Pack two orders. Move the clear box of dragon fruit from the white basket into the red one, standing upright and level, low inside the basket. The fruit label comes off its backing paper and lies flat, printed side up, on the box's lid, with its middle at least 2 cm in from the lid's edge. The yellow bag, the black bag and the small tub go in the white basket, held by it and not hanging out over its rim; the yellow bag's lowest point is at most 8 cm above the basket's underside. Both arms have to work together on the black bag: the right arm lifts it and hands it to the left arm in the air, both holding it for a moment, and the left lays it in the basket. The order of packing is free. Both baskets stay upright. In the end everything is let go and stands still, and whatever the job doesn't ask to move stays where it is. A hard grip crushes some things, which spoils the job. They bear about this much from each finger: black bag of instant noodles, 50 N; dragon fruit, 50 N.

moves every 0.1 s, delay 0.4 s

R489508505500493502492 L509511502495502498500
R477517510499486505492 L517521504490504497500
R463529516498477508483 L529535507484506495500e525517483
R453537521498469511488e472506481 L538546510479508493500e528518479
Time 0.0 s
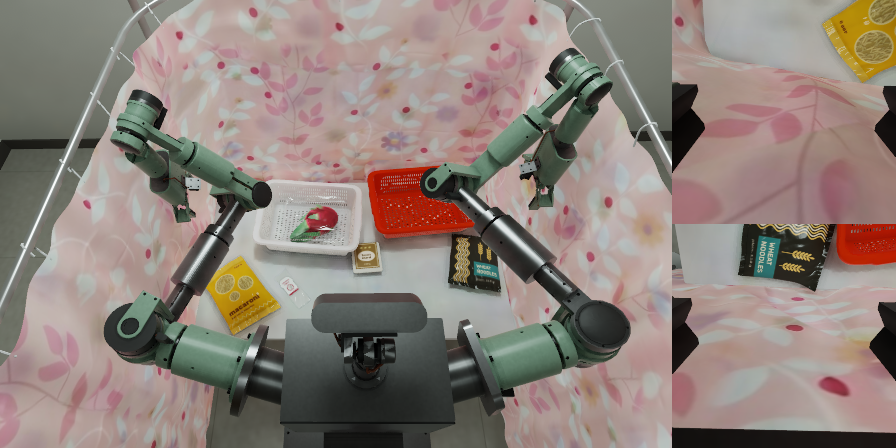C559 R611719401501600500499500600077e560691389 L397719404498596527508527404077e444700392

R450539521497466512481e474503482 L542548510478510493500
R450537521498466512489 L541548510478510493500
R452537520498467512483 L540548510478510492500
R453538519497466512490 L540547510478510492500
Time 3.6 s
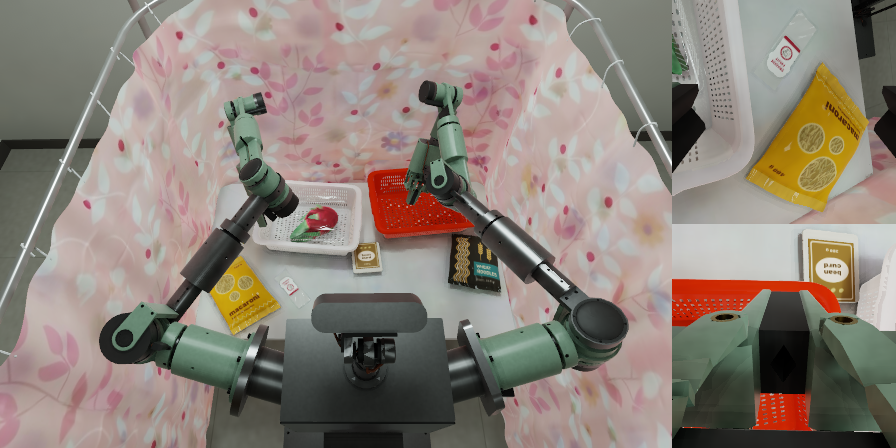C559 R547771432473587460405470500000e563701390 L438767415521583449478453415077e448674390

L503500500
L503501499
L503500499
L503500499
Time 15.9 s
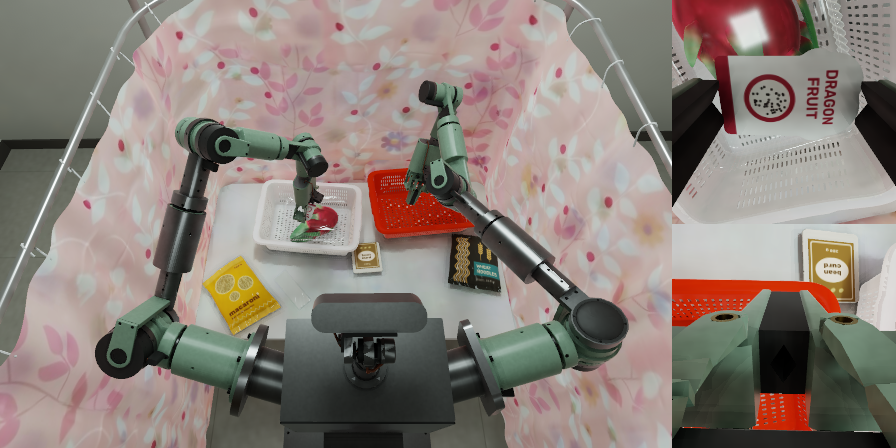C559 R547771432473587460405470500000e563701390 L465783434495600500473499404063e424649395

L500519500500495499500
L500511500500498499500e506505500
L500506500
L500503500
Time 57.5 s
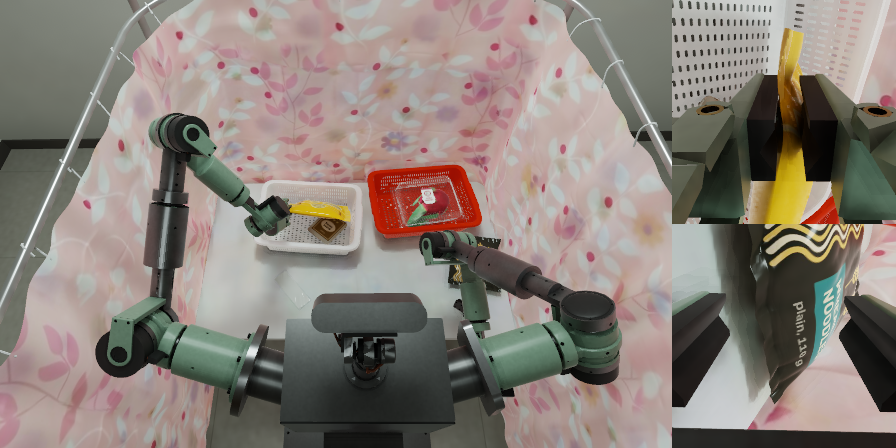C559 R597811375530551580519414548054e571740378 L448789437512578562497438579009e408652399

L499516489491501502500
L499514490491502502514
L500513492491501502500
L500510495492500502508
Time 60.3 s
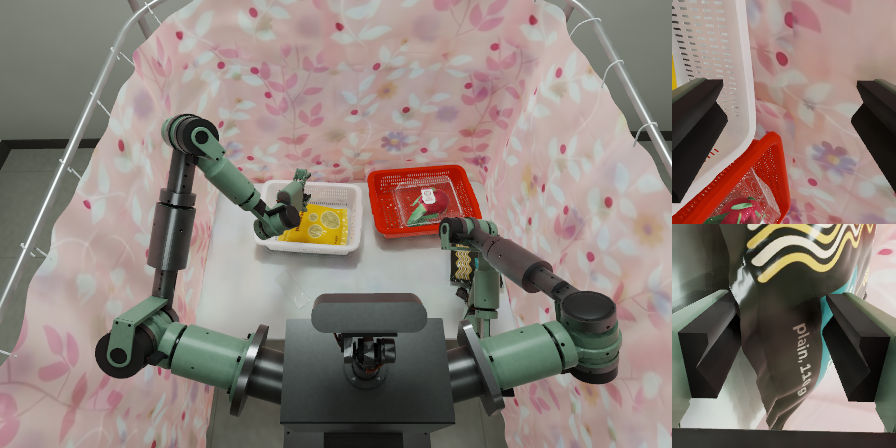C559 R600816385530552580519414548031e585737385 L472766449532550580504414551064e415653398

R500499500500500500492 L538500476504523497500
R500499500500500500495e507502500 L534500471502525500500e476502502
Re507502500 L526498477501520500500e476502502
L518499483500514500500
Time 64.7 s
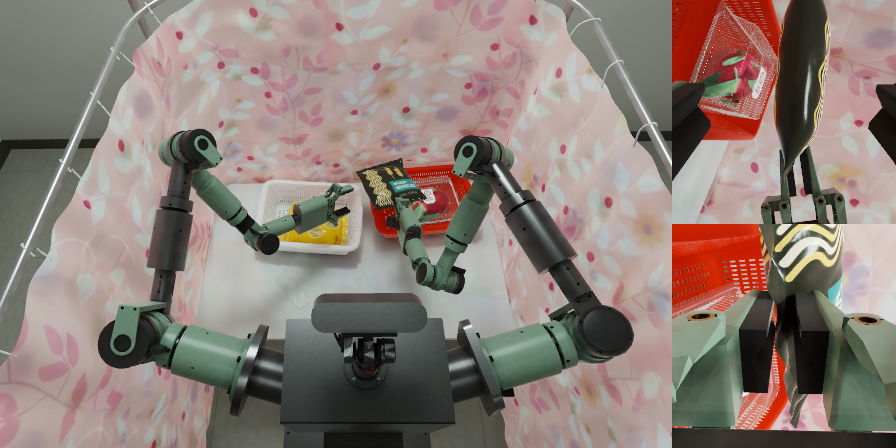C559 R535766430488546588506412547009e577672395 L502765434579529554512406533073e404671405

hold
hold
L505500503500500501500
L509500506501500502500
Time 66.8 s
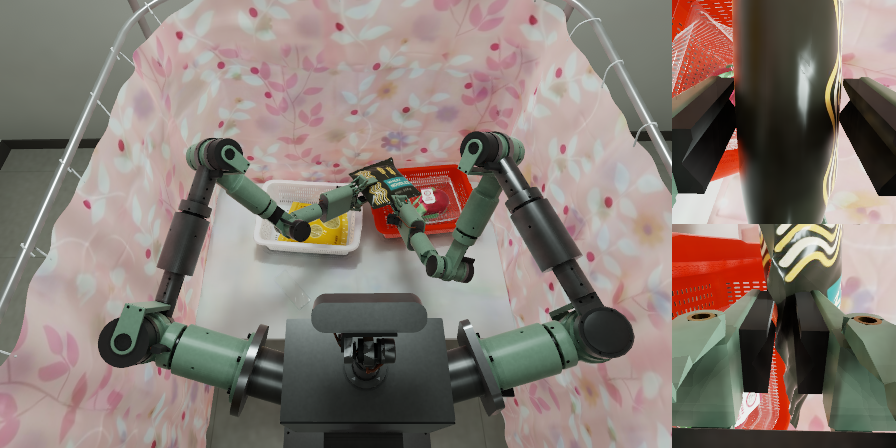C559 R534767432483547587505413548009e579668395 L519771446577531555517406529045e418675404

L500500500500500500494
L500500500500500500495
L500500500500500500495
R500500500500500500514 L500500500500500500505
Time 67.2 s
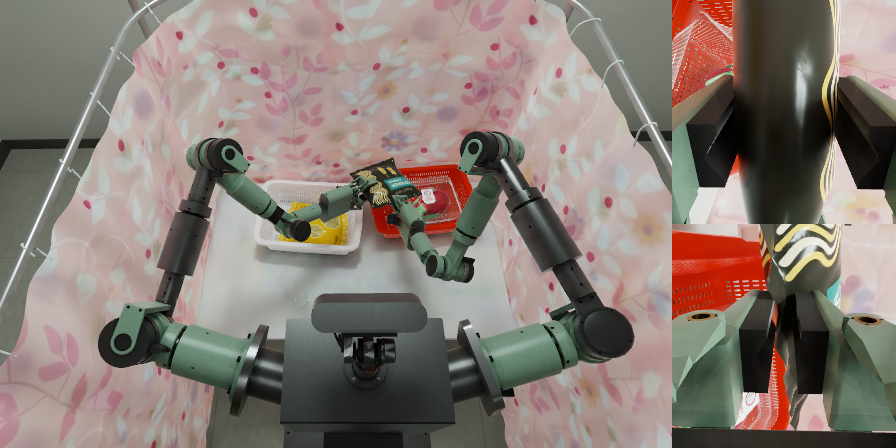C559 R535767432484547587505413548009e579668395 L519770446577531555517406530039e418675404

R500500500500500500505
R500499499500500500524
R501500498500500500519e490491495
R504494489500500500520e485487492
R506488479500500499509
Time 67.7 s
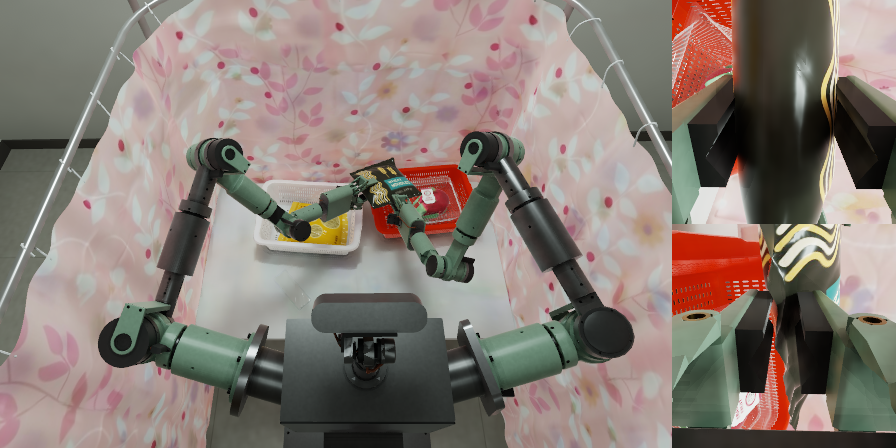C559 R534767432483547587505413548017e578667395 L519771446577531555517406530038e418675403

R529494485498512500505 L492500499500496502500
R552501494497524501500 L485499498500491503500
R559506499497527501500 L476497496500485504500
R561509502496528501500 L468496495501480505500
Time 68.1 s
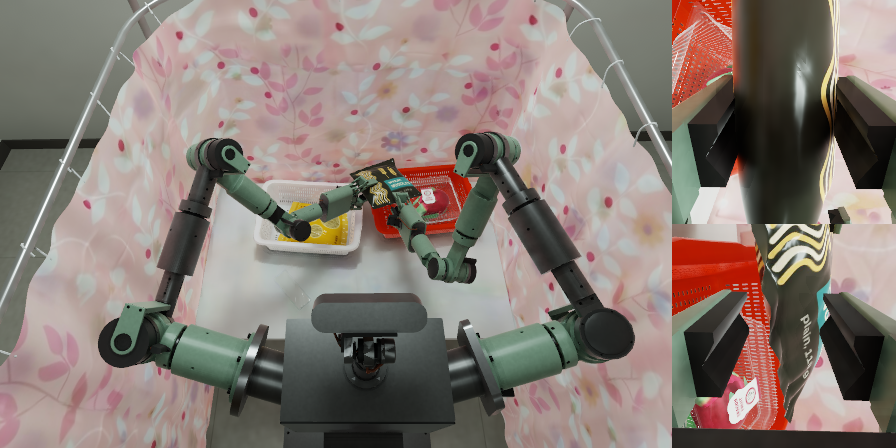C559 R535764427483546587505412548039e576666394 L519771446577531555517406530038e419674403

R548507502496522500500e511497502 L464496493500479507500
R535504502498516500500e506493500 L462496490499479508500e522489491
R517501501499508500500 L461496487498479509500e520490491
R505501500 L459497486497479510500
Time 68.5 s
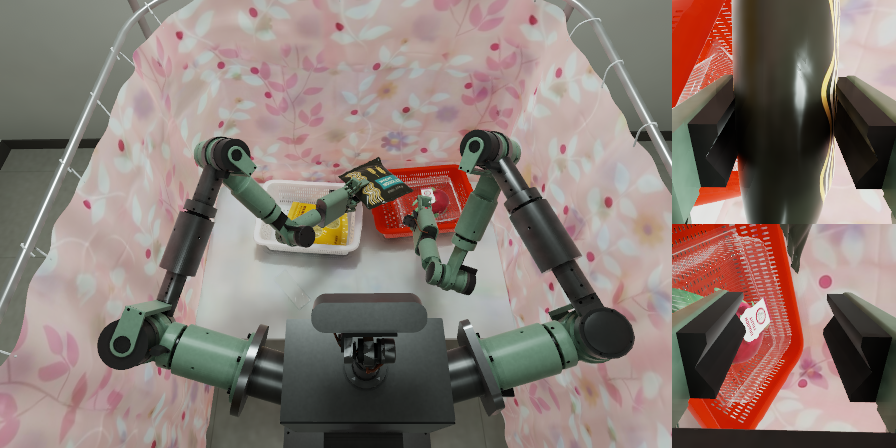C559 R558765426515551585526415546040e578667395 L508771445561536571516407533038e426670401

L456499485495478512500
L454502484493477512500
L451515486489476510500
L448527487484475509500
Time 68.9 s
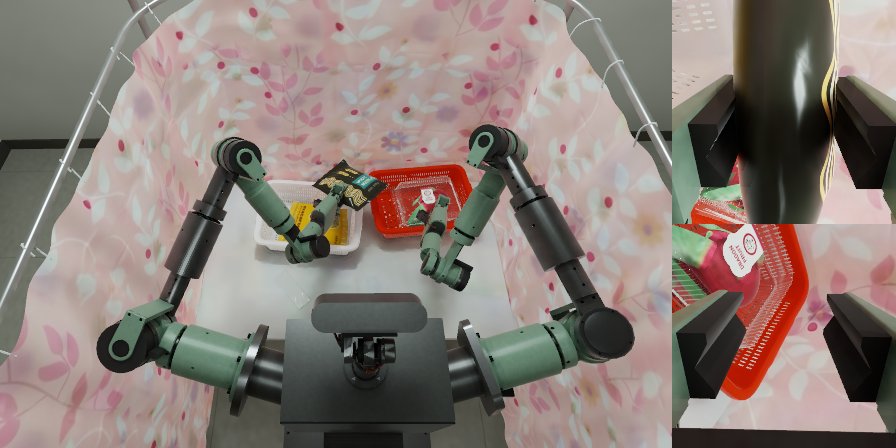C559 R567767426527553581533416544040e581667395 L490769441530545585517410541038e436666396

L457533492484480506500
L468536498487484503500e493509505
L482532502493491502500e503511501
Re495496498 L495526506498497500500
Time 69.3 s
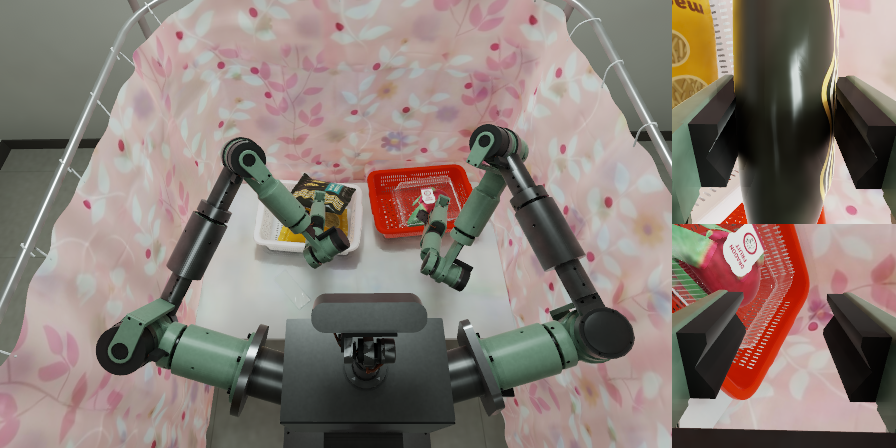C559 R567767426527553581533416544040e581667395 L469775435490560579514422561038e440664394

Re495496498 L499520506
L500514504
L500507502
L500502500
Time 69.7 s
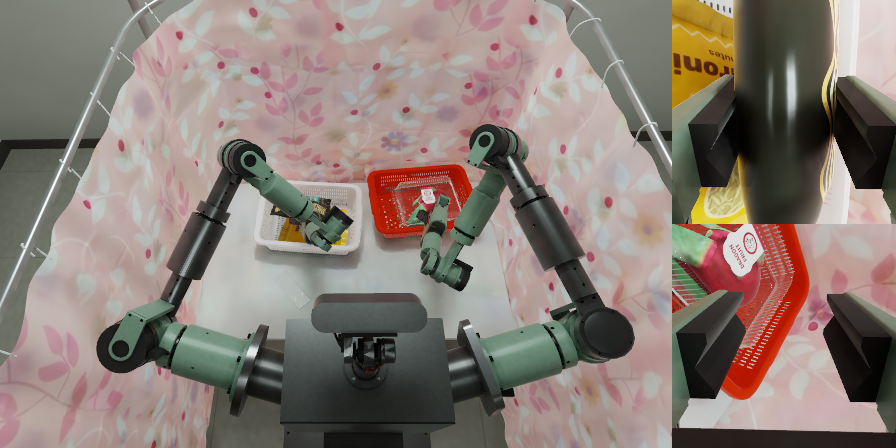C559 R568767426527553580533416544040e581667395 L461789436477569569506430572038e438668396

hold
hold
hold
hold
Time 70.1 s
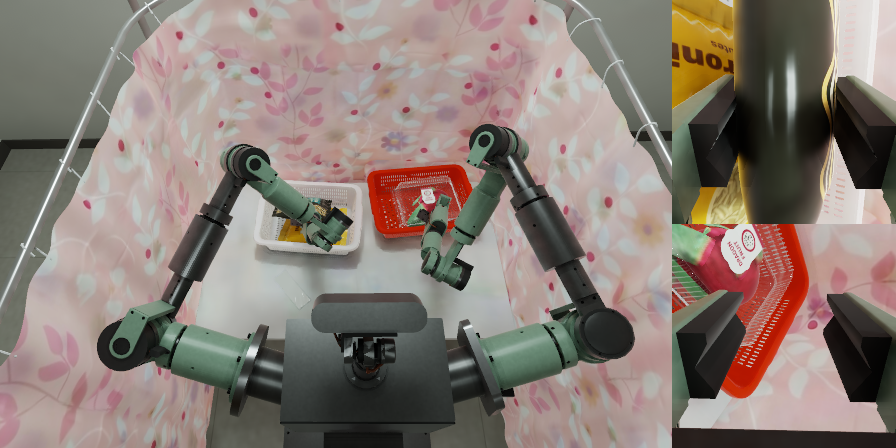C559 R568767426527553580533416544040e581666395 L460792438477568569506430571038e438672397

hold
L500502500500500500514
L500503500
L500505500500500500508
L500506500
L502504495497500500506
L504500490494500501506
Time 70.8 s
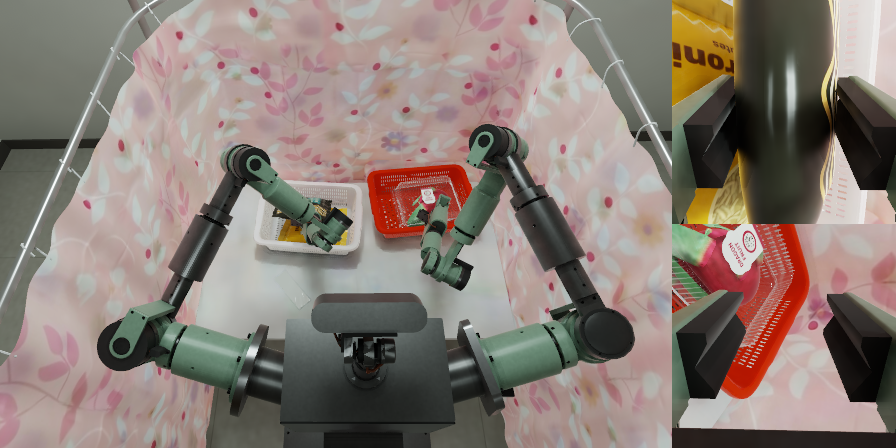C559 R568767426527553580533416544040e581666395 L460793437477569569506430571048e438672397

L507492483490500501505
L509486477487500501500
L508474479492499500500
L507466481497499499500e506461487
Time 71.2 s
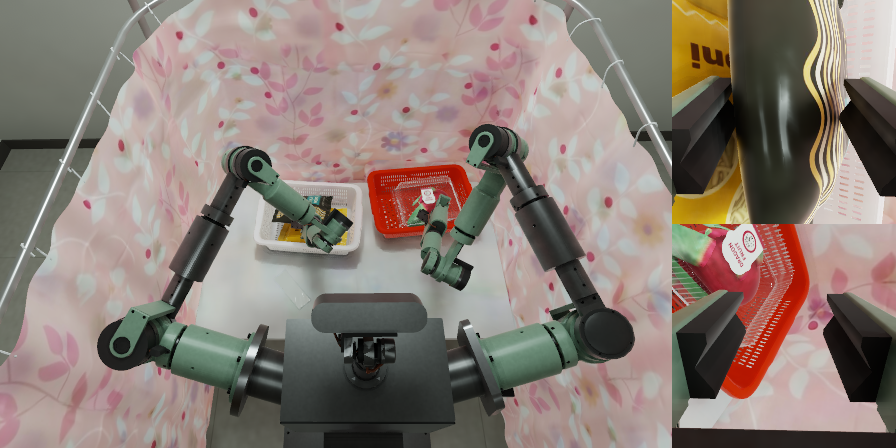C559 R568767426527553580533416544040e581666395 L460795435476571567507433574052e438673397

L505468486e511460483
L505472490
L503484497
L501496500
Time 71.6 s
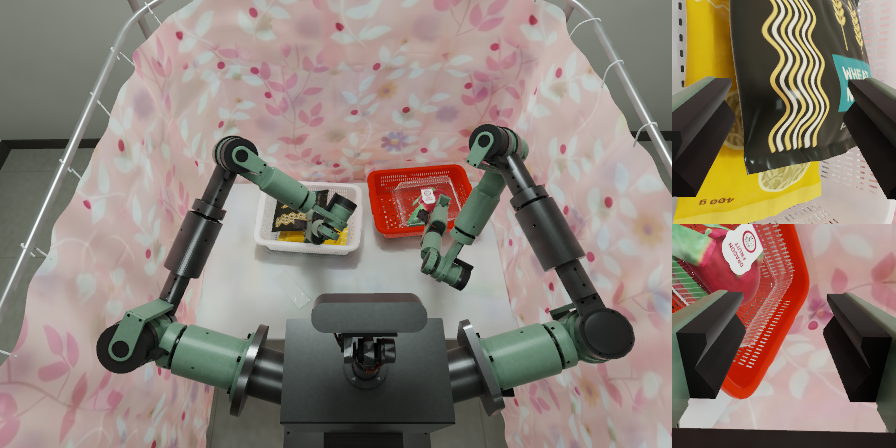C559 R568767426527553580533416544040e581666395 L464785425475579556508444583054e436662396

Le503498497
hold
hold
hold
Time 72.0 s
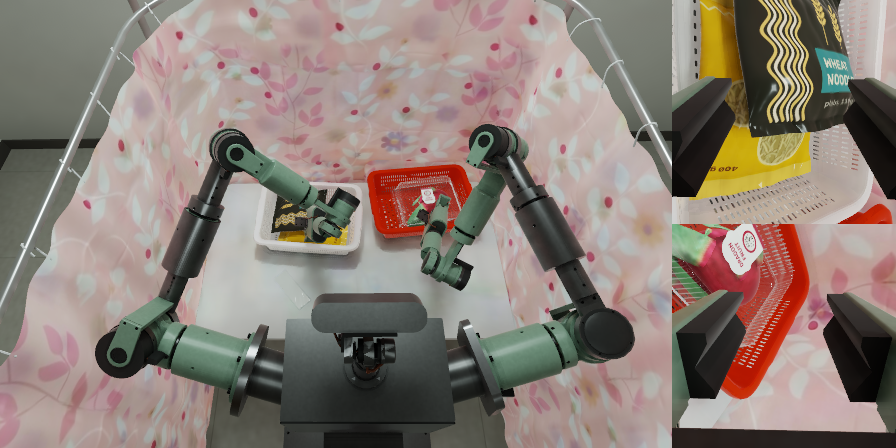C559 R568767426527553580533416544040e581666395 L466778423476579556508444583054e437653392

hold
hold
hold
hold
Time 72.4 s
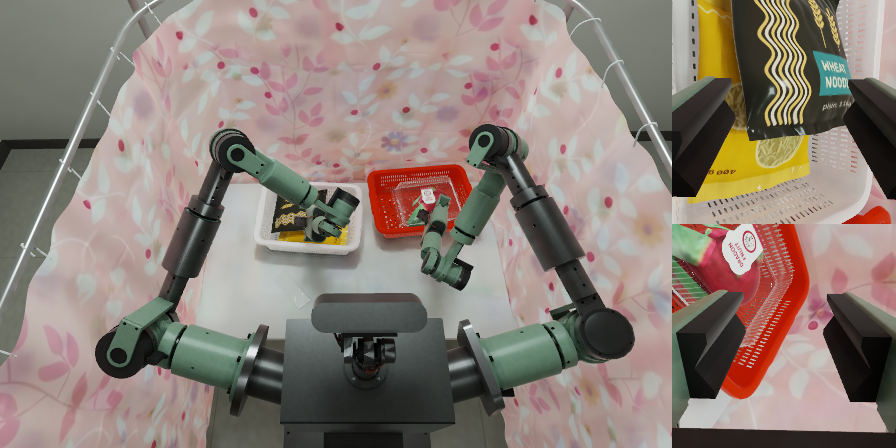C559 R568767426527553580533416544040e581666395 L465778423475579556508444582054e438653392

hold
hold
hold
hold
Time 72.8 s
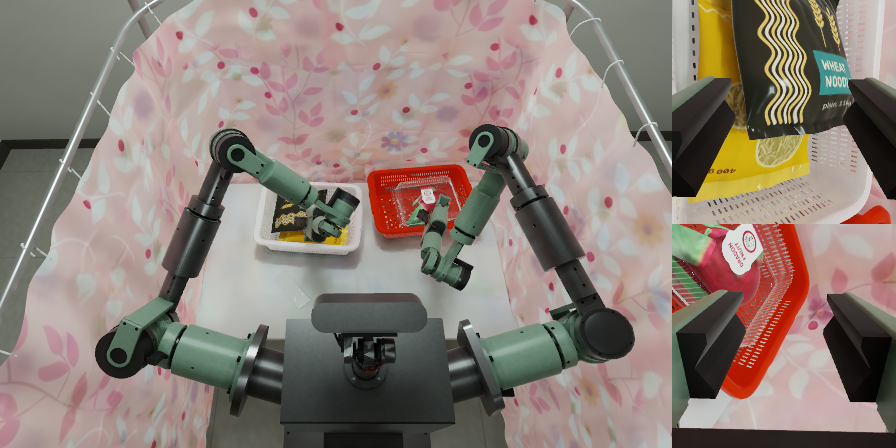C559 R568767426527553580533416544040e581666395 L465778423476579556508444582054e438653391

hold
hold
hold
hold
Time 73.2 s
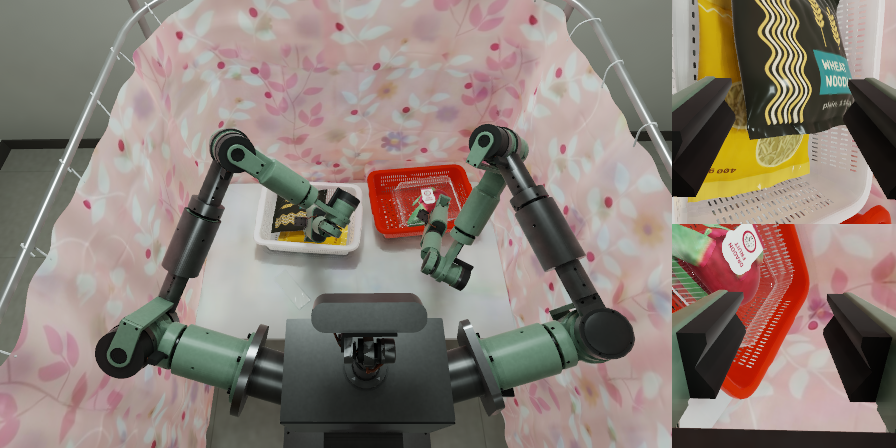C559 R568767426527553580533416544040e581666395 L465778423476579556508444583054e438653391

done
